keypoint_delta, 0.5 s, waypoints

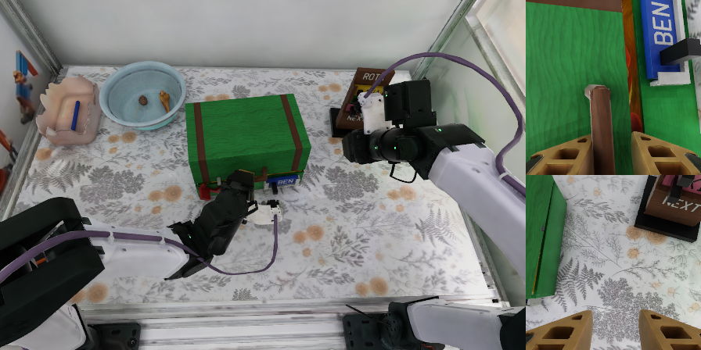R 235 536 375, -14 82 56, 97 0 24, 29. L 3 603 316, 35 35 87, 0 93 -37, 22. Camera 702, 5 88 48, 100 -6 0

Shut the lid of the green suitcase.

R500500500496500499504500501 L505514493501469517495456507
